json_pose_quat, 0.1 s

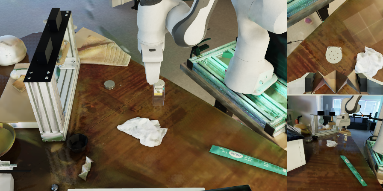R 378 -107 148, -1 0 -100, 50 87 0, 64. Camera 883 637 855, -40 -63 -67, -84 54 0
{"arm": {"position": [0.378, -0.107, 0.148], "rotation": [0.005, -0.259, -0.966, 0.001], "gripper": 0.064}}

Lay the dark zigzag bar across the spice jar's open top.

{"arm": {"position": [0.368, -0.105, 0.148], "rotation": [0.002, -0.259, -0.966, 0.002], "gripper": 0.062}}
